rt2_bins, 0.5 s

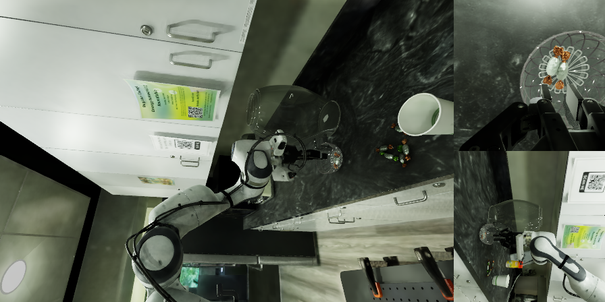R 566 49 80, 2 -1 -100, 43 90 0, 25. Camera 131 -597 552, 54 83 -13, 0 -16 -99

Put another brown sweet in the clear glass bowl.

0 118 82 127 128 128 202 180
